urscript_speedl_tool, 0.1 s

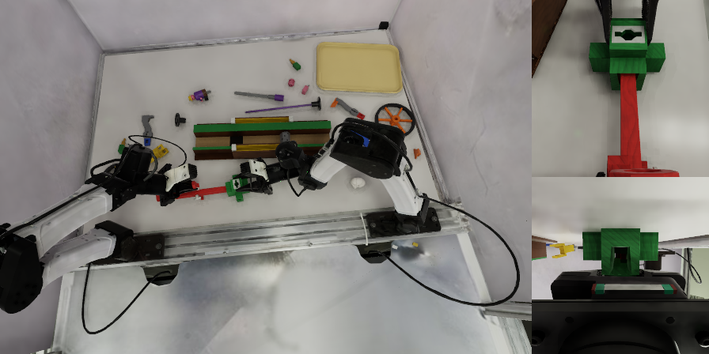R -93 834 297, -95 25 -20, 20 0 -98, 34. L -224 810 277, 73 67 15, 21 -1 -98, 10. Camera 885, -1 93 36, 100 2 0

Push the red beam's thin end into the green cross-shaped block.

speedl(in_tool([0.000, 0.000, 0.000, 0.00, 0.00, 0.00]), a=5) # right
rq_move(255) # right
speedl(in_tool([0.009, 0.001, 0.021, 0.00, 0.00, 0.00]), a=5) # left
rq_move(255) # left
